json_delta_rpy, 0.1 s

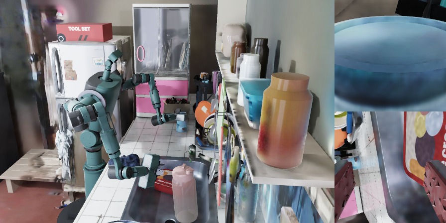R 419 -414 187, 39 83 -41, -17 -37 -91, 41. L 480 303 203, 33 90 -26, 94 -32 9, 66. Camera 593 -1711 972, -10 93 -34, 99 11 0

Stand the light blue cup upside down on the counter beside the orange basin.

{"left": {"position": {"x": -0.1, "y": 0.1, "z": 0.8}, "rotation": {"roll": 0.3, "pitch": 0.1, "yaw": 0.2}, "grip": 0.30}}
